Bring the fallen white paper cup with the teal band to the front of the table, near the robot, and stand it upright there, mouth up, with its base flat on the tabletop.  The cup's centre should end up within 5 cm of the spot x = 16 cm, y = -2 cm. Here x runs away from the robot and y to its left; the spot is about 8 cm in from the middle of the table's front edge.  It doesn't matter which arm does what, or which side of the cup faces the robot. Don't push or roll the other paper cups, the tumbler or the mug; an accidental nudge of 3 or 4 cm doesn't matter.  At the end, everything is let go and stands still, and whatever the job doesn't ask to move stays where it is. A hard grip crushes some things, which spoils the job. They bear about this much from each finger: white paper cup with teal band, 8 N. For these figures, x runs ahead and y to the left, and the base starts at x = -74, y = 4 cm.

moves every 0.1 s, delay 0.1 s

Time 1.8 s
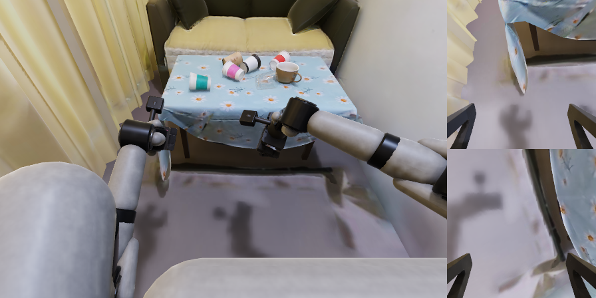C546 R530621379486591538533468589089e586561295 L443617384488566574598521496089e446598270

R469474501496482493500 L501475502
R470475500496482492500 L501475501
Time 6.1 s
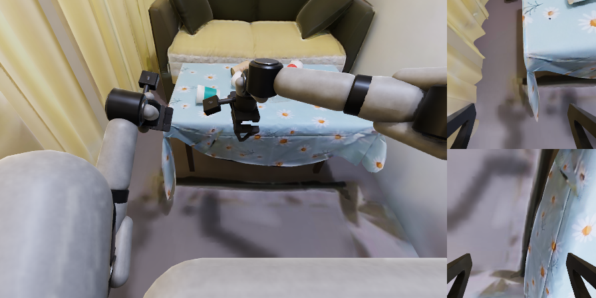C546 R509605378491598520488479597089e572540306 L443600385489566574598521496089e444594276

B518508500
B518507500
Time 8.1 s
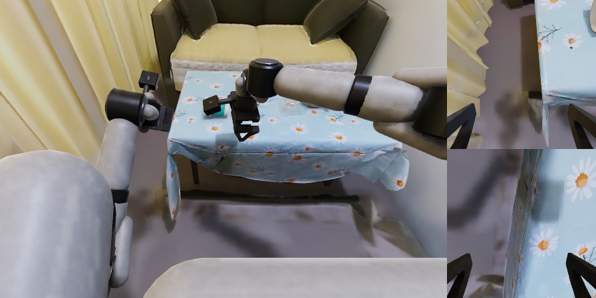C546 R509605378491598520488479597089e572540306 L443600385489566574598521496089e444594276

B518508500
B518508500
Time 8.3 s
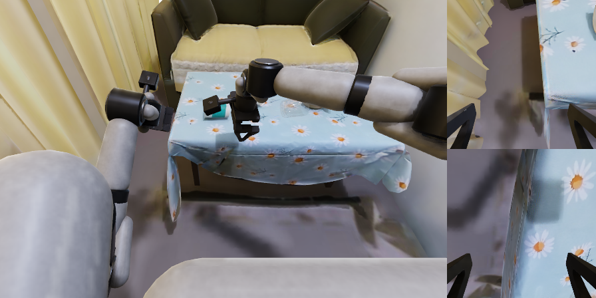C546 R509605378491598520488479597089e572540306 L443600385489566574598521496089e444594276

B518508500
B518507500
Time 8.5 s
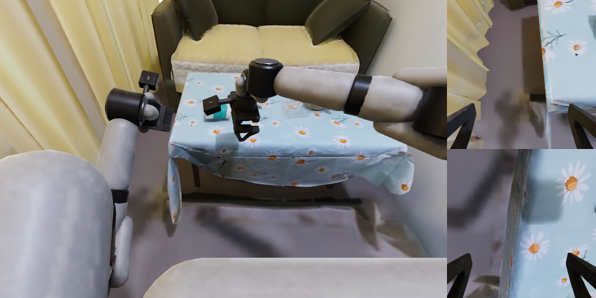C546 R509605378491598520488479597089e572540306 L443600385489566574598521496089e444594276

B518507500
B518507500
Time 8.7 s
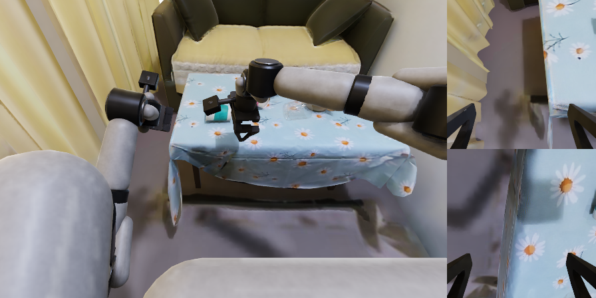C546 R509605378491598520488479597089e572540306 L443600385489566574598521496089e444594276

B518508500
B518508500
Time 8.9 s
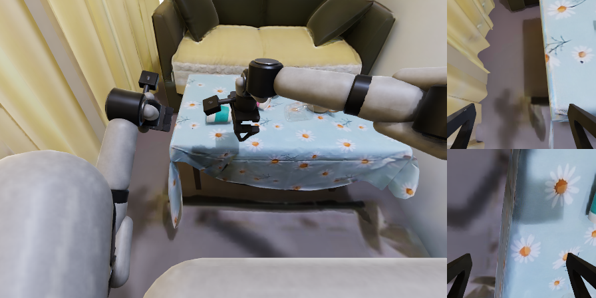C546 R509605378491598520488479597089e572540306 L443600385489566574598521496089e444594276

B518508500
B518508500
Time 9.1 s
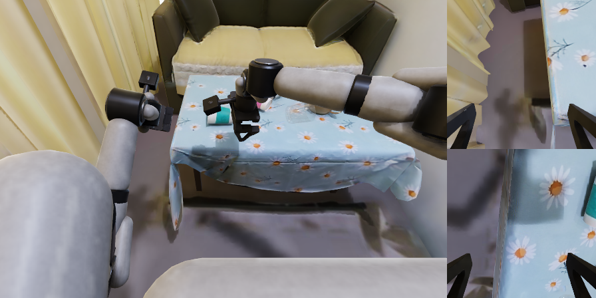C546 R509605378491598520488479597089e572540306 L443600385489566574598521496089e444594276

B518507500
B518507500
